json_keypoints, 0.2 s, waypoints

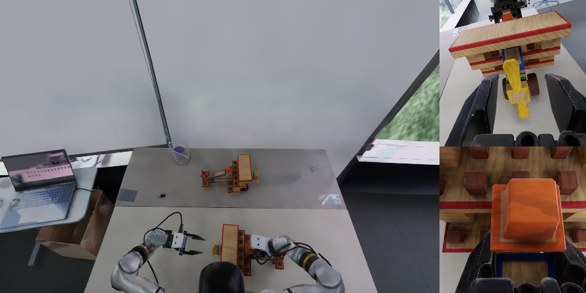R 213 -117 107, 9 69 -71, 99 -11 1, 31. L 220 75 176, -11 -97 -23, -97 15 -20, 39. Camera -67 -1 1086, 65 -1 -76, -3 -100 -2
{"right": {"points": [202.7, -199.9, 192.4, 187.6, -113.7, 106.4, 238.6, -119.4, 107.1]}, "left": {"points": [232.5, 190.6, 203.8, 190.8, 79.2, 170.3, 248.2, 70.0, 181.9]}}

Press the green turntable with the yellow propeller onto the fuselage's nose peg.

{"right": {"points": [199.7, -200.5, 188.7, 196.3, -116.6, 102.4, 216.2, -118.2, 102.4]}, "left": {"points": [232.1, 192.1, 194.7, 191.0, 79.1, 165.8, 249.8, 72.0, 171.0]}}
